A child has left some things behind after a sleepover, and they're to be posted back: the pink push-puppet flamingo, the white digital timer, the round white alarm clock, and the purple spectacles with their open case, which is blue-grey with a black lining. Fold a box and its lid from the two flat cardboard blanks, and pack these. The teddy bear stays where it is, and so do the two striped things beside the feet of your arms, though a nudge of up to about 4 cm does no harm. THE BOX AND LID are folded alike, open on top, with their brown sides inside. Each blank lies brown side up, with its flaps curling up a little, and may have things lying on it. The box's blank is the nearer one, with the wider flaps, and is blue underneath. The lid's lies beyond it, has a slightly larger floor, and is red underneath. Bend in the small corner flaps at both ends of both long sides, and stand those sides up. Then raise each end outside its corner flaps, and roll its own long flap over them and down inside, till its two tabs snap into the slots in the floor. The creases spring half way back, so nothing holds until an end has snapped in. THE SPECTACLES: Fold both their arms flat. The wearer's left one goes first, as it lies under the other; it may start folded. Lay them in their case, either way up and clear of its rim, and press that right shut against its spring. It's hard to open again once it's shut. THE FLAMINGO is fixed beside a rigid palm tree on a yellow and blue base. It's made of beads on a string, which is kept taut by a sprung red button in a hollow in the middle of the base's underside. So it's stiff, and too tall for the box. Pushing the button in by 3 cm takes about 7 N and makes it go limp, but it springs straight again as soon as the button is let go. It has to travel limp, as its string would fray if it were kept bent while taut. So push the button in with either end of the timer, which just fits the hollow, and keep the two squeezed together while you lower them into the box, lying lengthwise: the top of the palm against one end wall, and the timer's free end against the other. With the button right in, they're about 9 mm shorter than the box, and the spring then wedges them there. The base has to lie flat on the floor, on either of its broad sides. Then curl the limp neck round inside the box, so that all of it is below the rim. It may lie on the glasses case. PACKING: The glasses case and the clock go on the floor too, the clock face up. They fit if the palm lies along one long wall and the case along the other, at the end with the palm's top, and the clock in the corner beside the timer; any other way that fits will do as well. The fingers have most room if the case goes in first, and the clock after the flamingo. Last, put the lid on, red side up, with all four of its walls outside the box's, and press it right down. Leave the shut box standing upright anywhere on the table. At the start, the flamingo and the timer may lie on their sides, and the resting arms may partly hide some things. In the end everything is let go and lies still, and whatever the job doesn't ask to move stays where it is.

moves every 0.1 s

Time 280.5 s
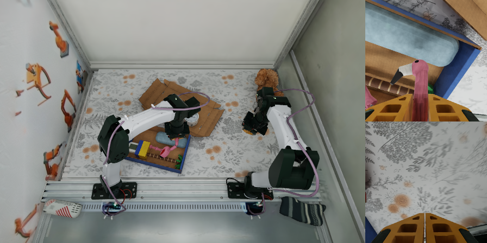C560 R571708353486598512583518447000 L489714350498600496599502510013

L500498503503473495500
L500497504503473495500
L500497504503473495500
L500496504503473495500
L500496503502473496500
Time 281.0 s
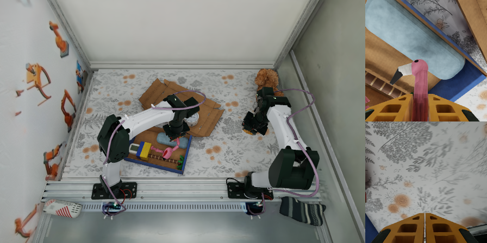C560 R571708353486598512583518447000 L489716351499600496592503540013

L500498504502473496500
L501499504502474496500
L501501504502478496500
L501503503502478496500
L501504503502478496500
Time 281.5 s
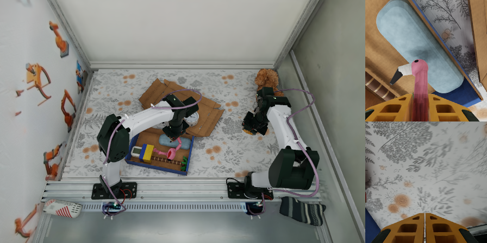C560 R571708353486598512583518447000 L489717352499600496578503563013

L501504504502479496500
L502501503502485496500
L503499502502491496500
L502498501502494497500
L502498500502496497500
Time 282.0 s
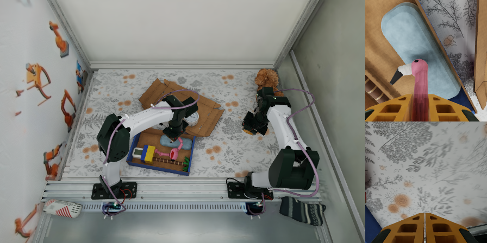C560 R571708353486598512583518447000 L489718353500600497568502573013

L502498500502497497500
L502498500502498497500
L502498500502498497500
L502498500502499497500
L502498500502499497500
L501498500502499497500
L501498500502499497500
L502498500502499497500
L501498500502499497500
L501498500502499497500
L501498500502499497500
L501498500502499497500
L501498500501499497500
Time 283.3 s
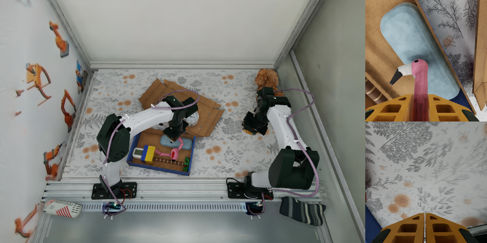C560 R571708353486598512583518447000 L489719353501600497567502574013

L501497500501499497500
L501495500
L500495499
L500495499
L500495499
L500495499
L500495499
L500495499
L500495499
